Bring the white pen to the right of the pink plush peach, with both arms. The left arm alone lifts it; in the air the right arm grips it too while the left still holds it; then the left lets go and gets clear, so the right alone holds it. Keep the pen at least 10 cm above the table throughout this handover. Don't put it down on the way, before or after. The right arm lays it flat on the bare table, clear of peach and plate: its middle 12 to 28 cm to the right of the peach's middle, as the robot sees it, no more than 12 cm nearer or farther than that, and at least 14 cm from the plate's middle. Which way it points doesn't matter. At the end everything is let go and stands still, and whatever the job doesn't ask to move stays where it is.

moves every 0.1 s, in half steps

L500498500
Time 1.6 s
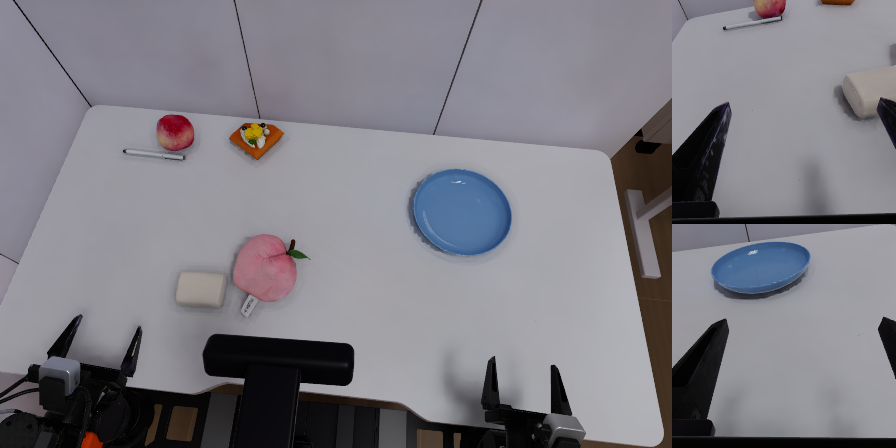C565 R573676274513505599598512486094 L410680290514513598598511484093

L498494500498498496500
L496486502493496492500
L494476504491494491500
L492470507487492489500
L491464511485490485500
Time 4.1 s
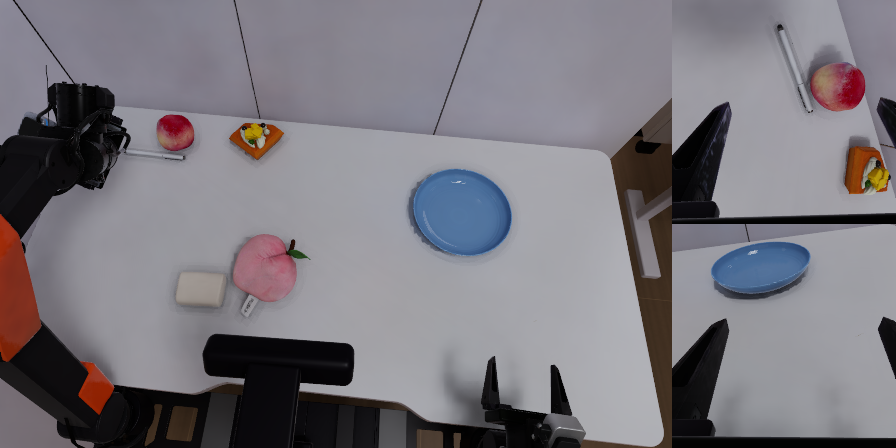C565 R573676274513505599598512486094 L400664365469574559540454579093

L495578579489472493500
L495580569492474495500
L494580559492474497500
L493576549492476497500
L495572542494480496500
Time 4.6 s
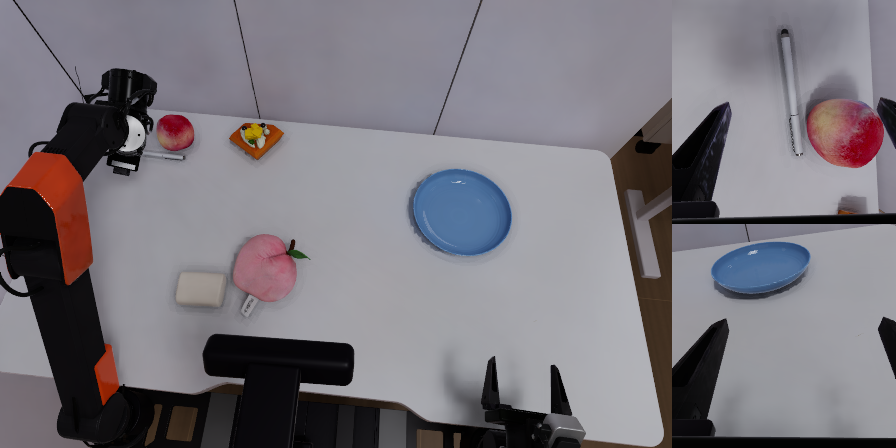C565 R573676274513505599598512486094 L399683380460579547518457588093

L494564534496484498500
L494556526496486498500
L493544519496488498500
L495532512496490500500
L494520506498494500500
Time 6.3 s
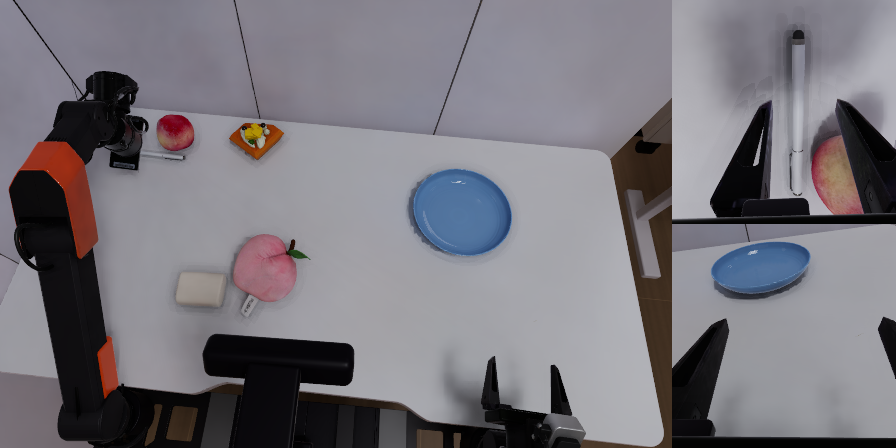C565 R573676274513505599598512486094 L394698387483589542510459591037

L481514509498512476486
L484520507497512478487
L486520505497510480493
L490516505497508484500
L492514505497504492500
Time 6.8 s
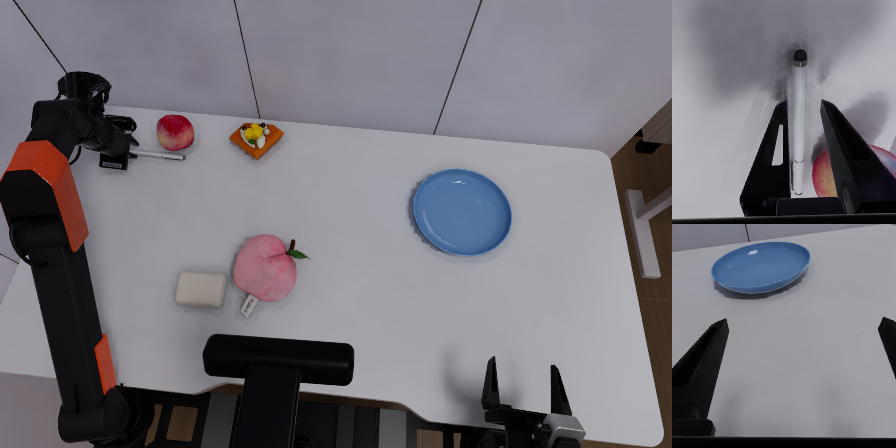C565 R573676274513505599598512486094 L392702389502591541511459591021

L494514506500502496500
L498516506
L498512502
L498510500498500498480
L498510498496500498480
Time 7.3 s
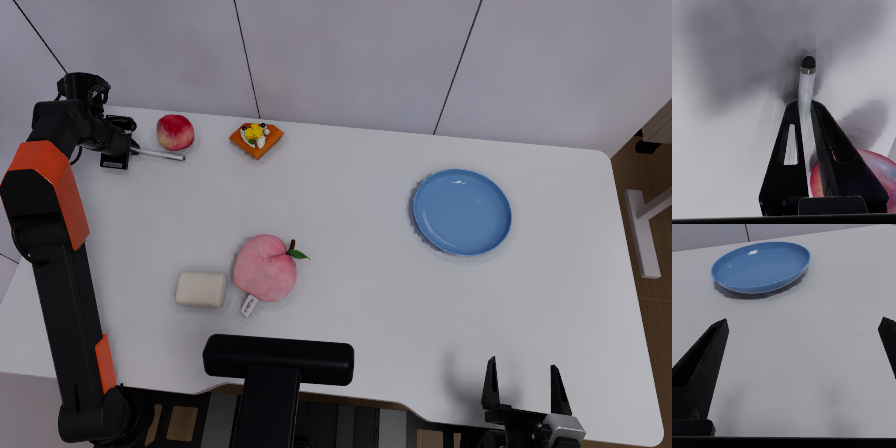C565 R573676274513505599598512486094 L392703390504591541511458590008

L498508498498500498492
L498508498498500500493
L498506496498500500493
L498506498
L498506498
L498504498
L498504498
L498504498
L498504498
L500504498
L500504498
L500504498
hold
L500504498
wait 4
R488484505494490498495 L499478480
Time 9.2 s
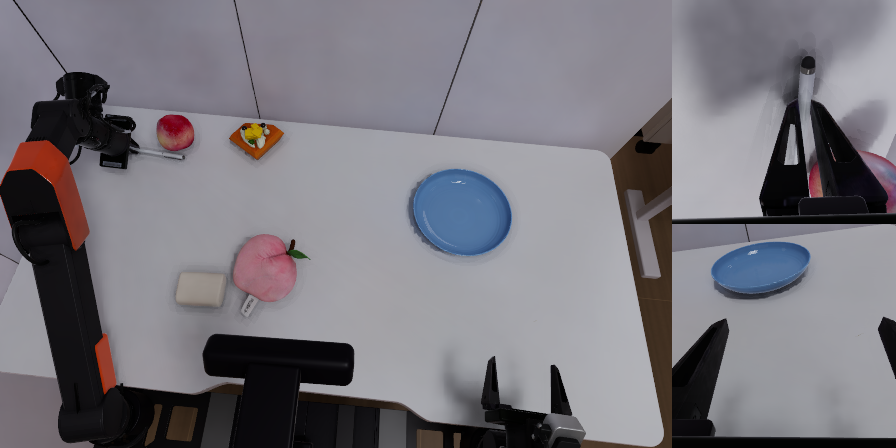C565 R573676274512505599598512487093 L392703390505591541511458590008

R477466510486482495495 L497452460
R473460514484478495492 L511432453502504500493
R477466516484480497494 L525418462510506499493
R475474516484480495500 L536410469516506499493
R475474518486482495495 L548416473516506499493
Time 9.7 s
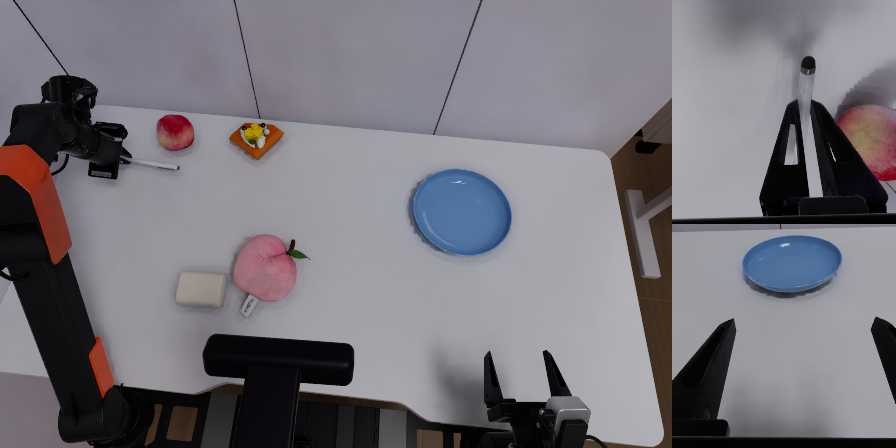C565 R568668277498515599600507501084 L395694378506592538512461591008

R475474520486482495495 L558424476516508499493
R475474520486482495500 L562428476514508499493
R483484513490488497500 L541444487512504501493
R483486515490488497495 L539442487512504499493
R477484520488484495495 L549438481512506499493
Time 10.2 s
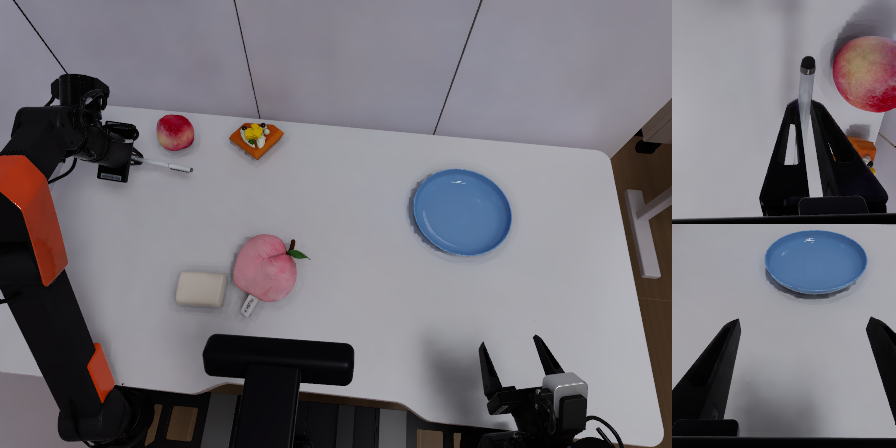C565 R563662280487523596599505513077 L405685372507591541515458590008

R472476524488480495500 L558428474514508499493
R481488515492488497500 L545440485514506499493
R477488516492486497495 L541444483514504497493
R475486520490484495495 L549442477512506497493
R474482524490484495500 L553434476512508499493
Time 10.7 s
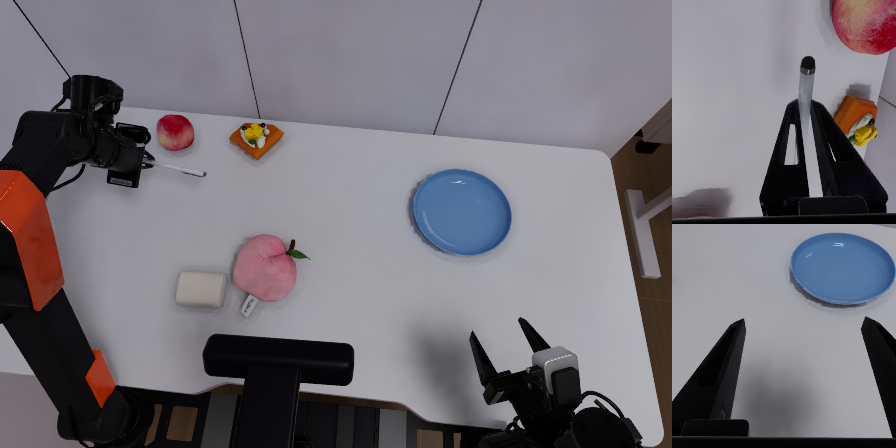C565 R557658284475530592597502526072 L415677365509590543518456588008

R472484528487484493494 L557434476516508497493
R472482532485484493495 L557438476516508497493
R462482535485482493493 L560446470516510497493
R460486535485482493495 L564454470516510495493
R450492531485476493492 L564466468514510495493
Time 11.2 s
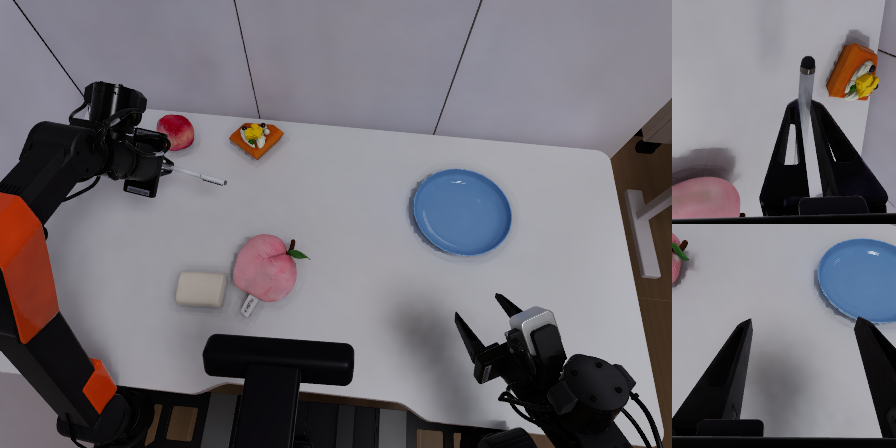C565 R549653291464540584592500539062 L428671358512587547523451584008

R452494533485478491494 L564468468514510495493
R452496533487480491492 L564472466514510495493
R450496531487480493495 L564472466514510495493
R448500530487480493493 L566472465514510495493
R448502530487480491495 L566472465514510495493
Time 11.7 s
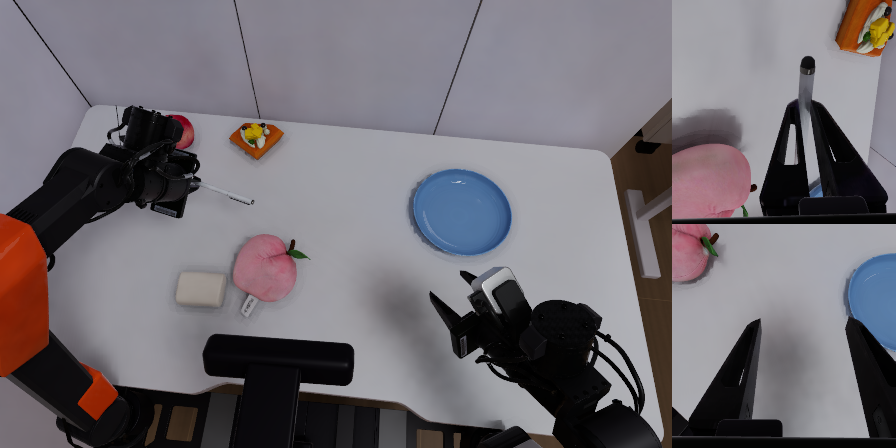C565 R538650297454549574585498553051 L441670349515585550527448581008

R446506528487480491492 L566472465512510493493
R446506526489480493494 L566472465512510493493
R445510524489480493492 L566472465512510493493
R447512524489482493495 L566472463512510493493
R445514522489482491500 L566472465510510493493
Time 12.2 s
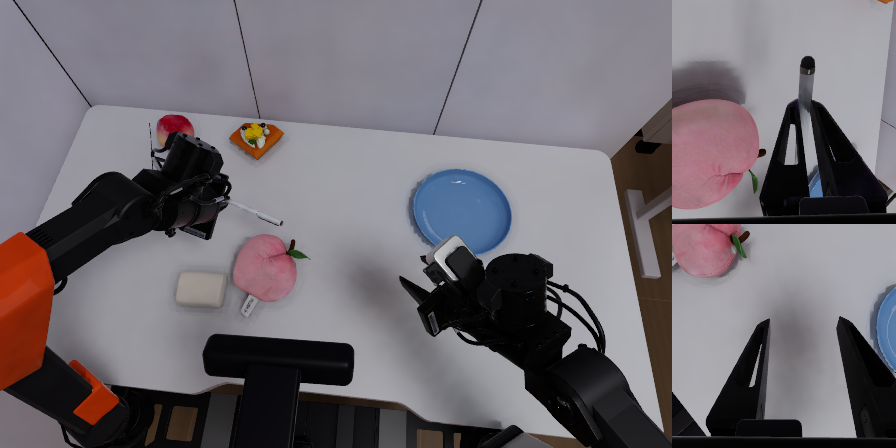C565 R527651303447557563575498566041 L455670340519584552532445577008

R445516522489482491500 L568472465509512491493
R443516520489482493500 L568472465509512491493
R443518518489482493500 L566474463509510491493
R451520513491484493500 L566474463509510491493
R459518513494488494500 L568478463507510491493
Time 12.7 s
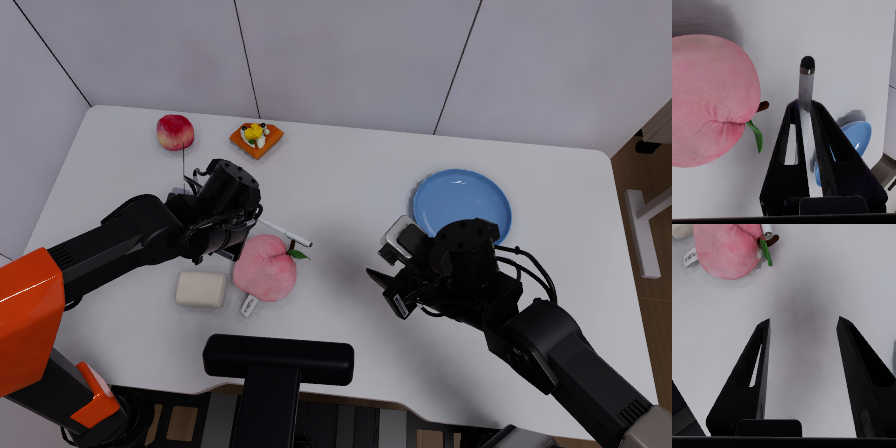C565 R515653307443563552566498575041 L469669331523582553536442573008

R468516508494490494500 L562478468505510492493
R472512506494492496500 L556476472505510492493
R472512506496492496500 L545472479507508491493
R474512506496492496500 L539474481507508491493
R474512504496492496500 L535474484505508492493
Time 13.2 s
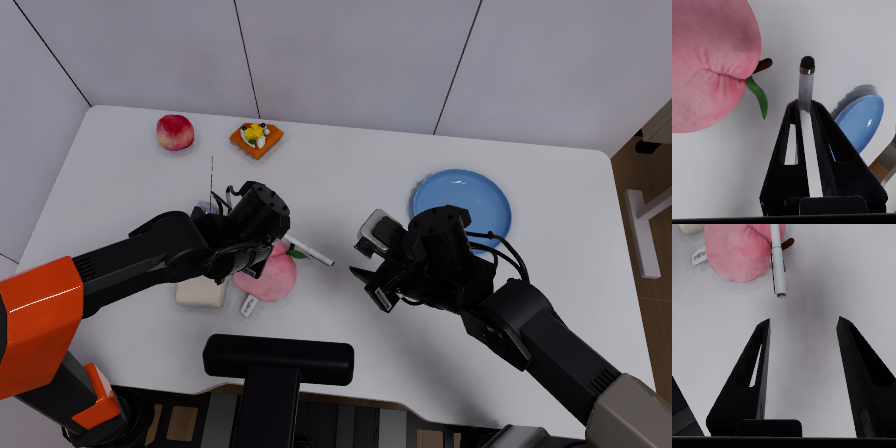C565 R509656308442567546561499579041 L478670325527581552541442570008

R474512506496492496500 L535474486505510492493
R476512504496492496500 L535474488505508490493
R480512503496494496500 L531474488505506490493
R482510503 L527472490505506492493
R488506501 L520472495503504492493
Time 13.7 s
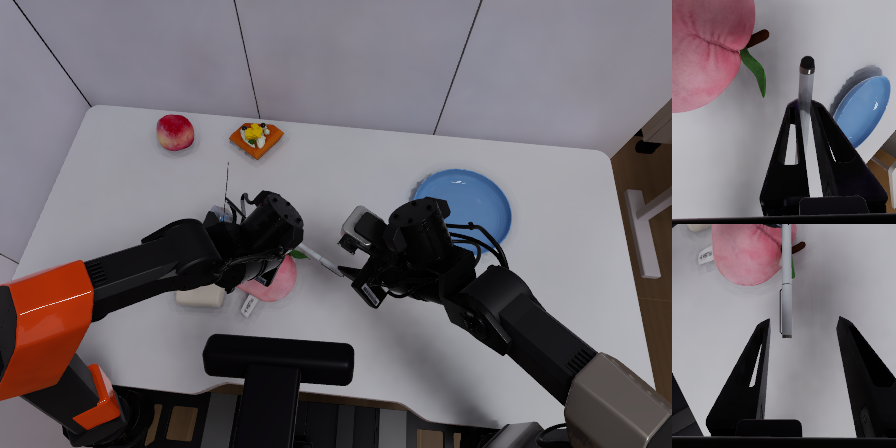C565 R505658309441569542558499582041 L483670322529581551544441568008

R490506501498496498500 L518474497503502492493
R488506503 L520474495503502492493
R486506503498496498500 L524474492503504492493
R486508503 L522474493505504492493
R490504501 L516474495505502490493
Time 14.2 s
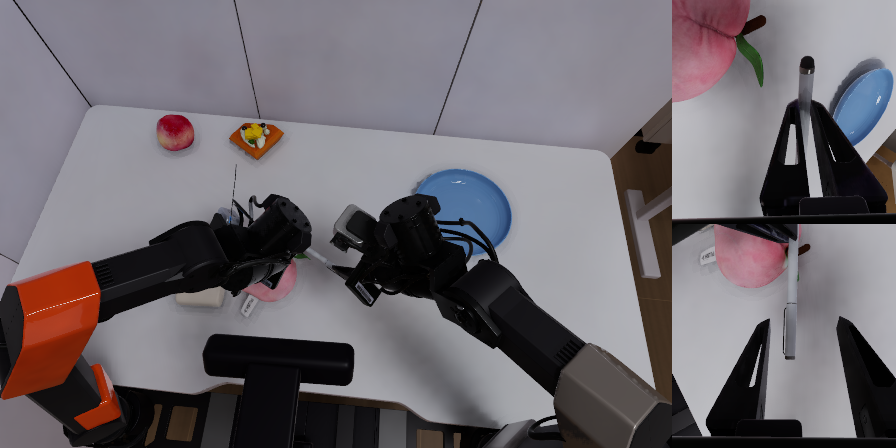C565 R503659310441570540556500583041 L485670321530581551545441567008

R494504500 L512474497503500490493
R496500500 L510474499503500492493
L510474499503502492493
L510474499503502492493
L508474499503500492493
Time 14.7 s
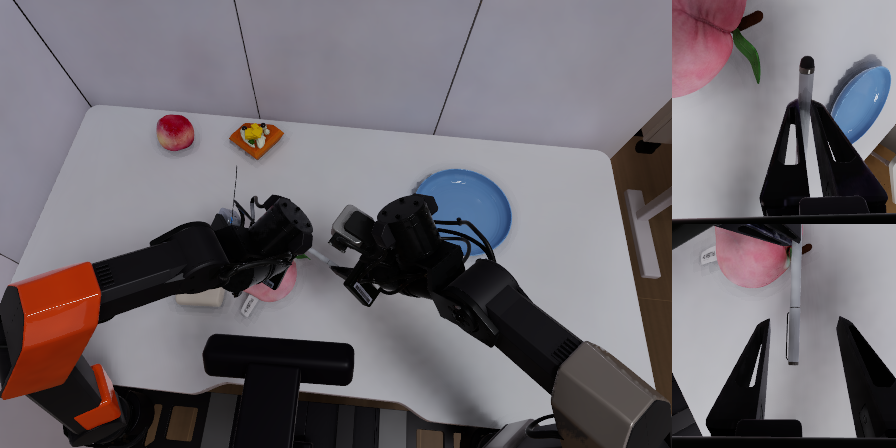C565 R503659310441570540556500583041 L486669321531580551545440567008

L506480500504500494493
L504486500
L502492500
L502494500
hold
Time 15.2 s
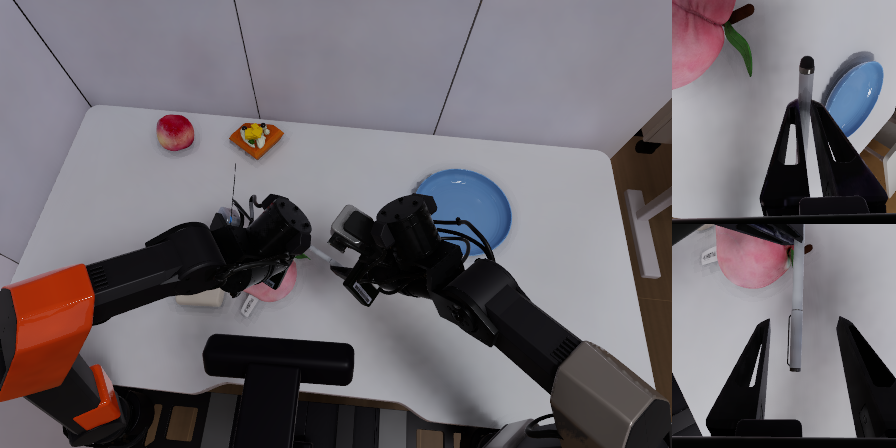C565 R503659310441570540556500583041 L487667320533579552544439566008

hold
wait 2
R500510498500500500493
R500520498500500500493
R500528496
R502528496500502500500
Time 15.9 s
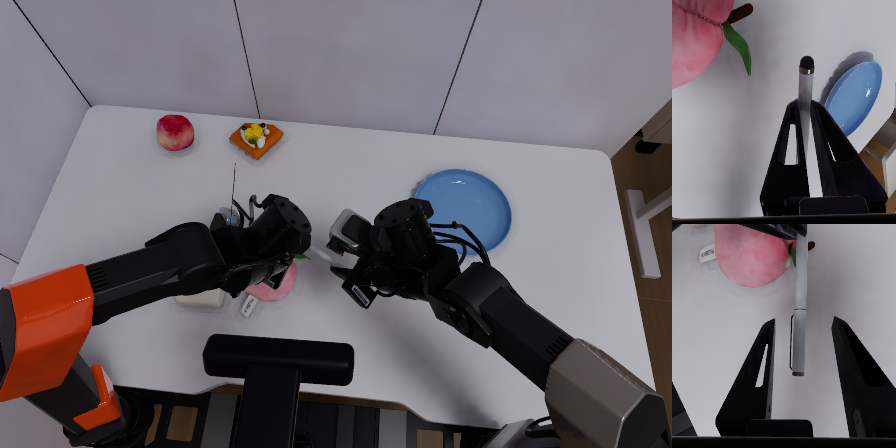C565 R502662310441570540556500583035 L487667320533579552543439566008

R502518496
R502516496
R500514498500504500500
R502516498
R502516496498502500493
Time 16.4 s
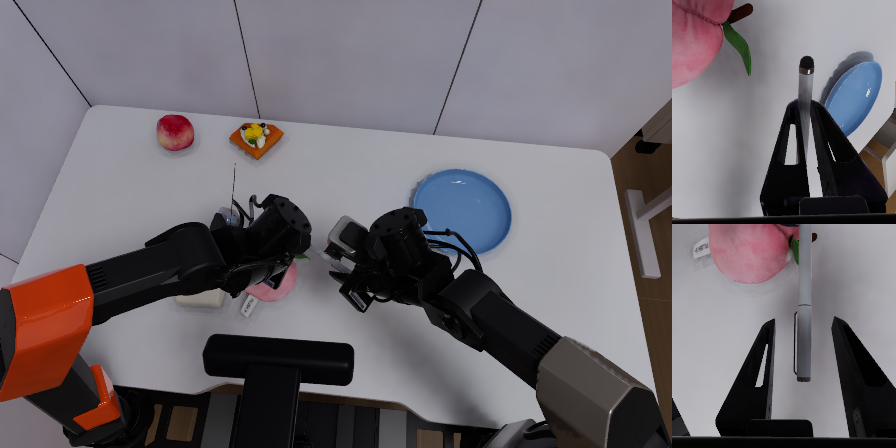C565 R502667310442571540557500582033 L487667320533579552543439566008

R502516498500502500493
R502518498
R502514496
R504506498498500500472
R502502498500500500472
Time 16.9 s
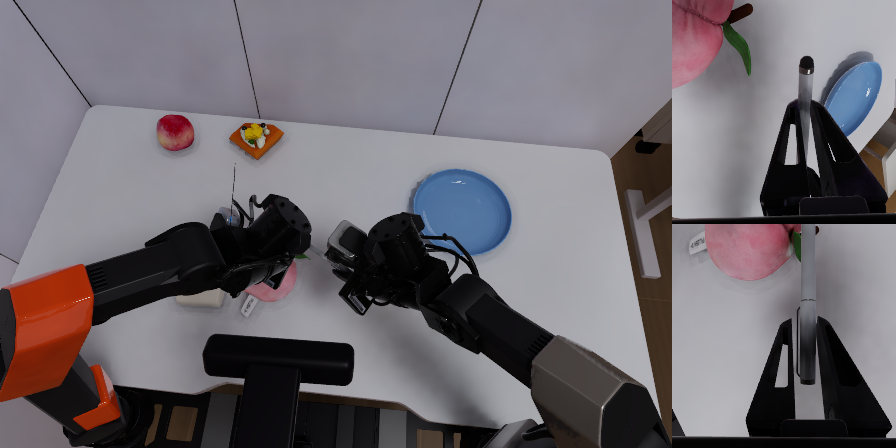C565 R502669310442571541557500582013 L487667320533579552544439566007

R502500500500502500485
R502500500500502500490
R502500498500500500490
R502500498500500500490
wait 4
L500500500500500500534
L498498500500500500534
L487478489504500494524
